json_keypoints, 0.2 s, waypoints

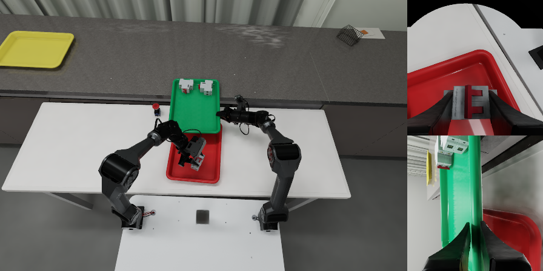R 470 -84 119, 38 81 -44, 0 -47 -88, 11. L 230 18 112, -20 -56 -81, -90 43 -7, 43. Camera -140 9 1001, 48 -1 -87, 1 -100 2
{"right": {"points": [424.3, -181.6, 171.6, 470.4, -76.8, 132.4, 470.3, -91.3, 105.4]}, "left": {"points": [254.1, 84.3, 208.3, 201.0, 31.2, 109.5, 258.1, 4.1, 113.7]}}

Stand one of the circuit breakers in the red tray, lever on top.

{"right": {"points": [424.5, -183.7, 171.4, 470.8, -81.6, 127.3, 470.7, -91.2, 109.7]}, "left": {"points": [252.5, 87.0, 199.5, 215.9, 26.7, 101.9, 233.6, 17.4, 103.1]}}
